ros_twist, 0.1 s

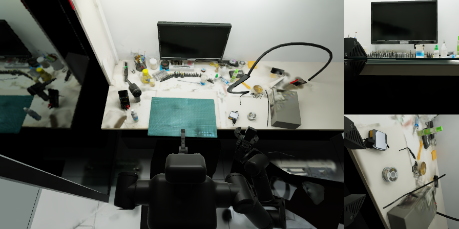R 403 -418 104, 74 -36 -57, -44 -90 0, 83. L 436 -22 11, 100 0 -2, -2 0 -100, 3. Camera -98 38 1277, 46 1 -89, 2 -100 0

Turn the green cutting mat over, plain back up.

right_twist: {linear: {x: 0.000, y: 0.000, z: 0.000}, angular: {x: 0.00, y: 0.00, z: 0.00}}
right_gripper: {position: 0.083}
left_twist: {linear: {x: 0.058, y: 0.010, z: 0.203}, angular: {x: -0.11, y: 0.06, z: -0.08}}
left_gripper: {position: 0.000}
